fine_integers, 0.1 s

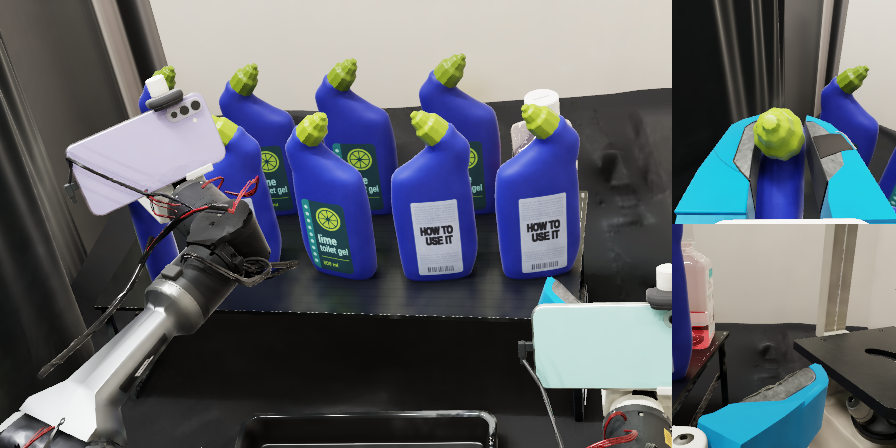R 508 -304 236, 99 -13 0, -13 -99 -3, 141. L 659 258 353, 79 61 -8, 61 -79 -1, 36. Camera -268 -199 883, 80 19 -57, 12 -98 -16
50837,-30401,23585,21695,-1741,21677,14119,65890,25846,35258,-19240,-6447,-17699,3589

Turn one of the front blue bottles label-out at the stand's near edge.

50838,-30402,23603,21691,-1741,21681,14120,66005,25627,33948,-19392,-6284,-17621,0
